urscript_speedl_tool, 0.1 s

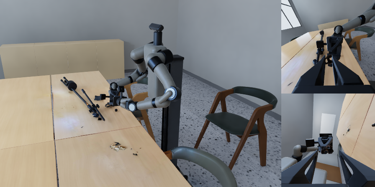R -192 675 1711, 17 -17 -97, -9 98 -18, 62. L -185 657 1688, -46 11 88, 88 16 44, 19. Base. Camera 832, 0 34 94, 100 0 0

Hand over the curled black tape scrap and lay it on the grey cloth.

speedl(in_tool([-0.003, -0.002, 0.028, 0.00, 0.00, 0.00]), a=5) # right
rq_move(81) # right
speedl(in_tool([0.000, 0.000, 0.000, 0.00, 0.00, 0.00]), a=5) # left
rq_move(212) # left
set_base([0.000, 0.000, 0.00])
